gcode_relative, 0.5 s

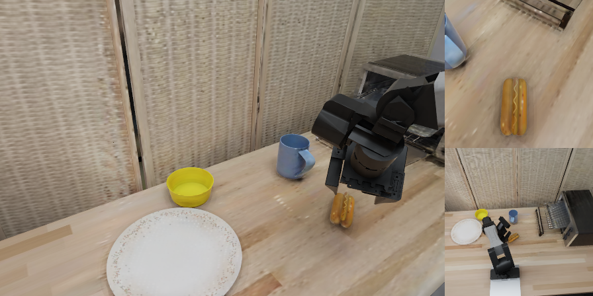R 233 -3 119, 37 -57 -74, -83 -56 2, 69. Camera -2 468 497, 71 -48 -52, -55 -84 2

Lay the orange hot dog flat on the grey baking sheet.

G91 G1 X42.7 Y-31.5 Z-46.5 A0.3 B-2.3 C0.3 S74.0
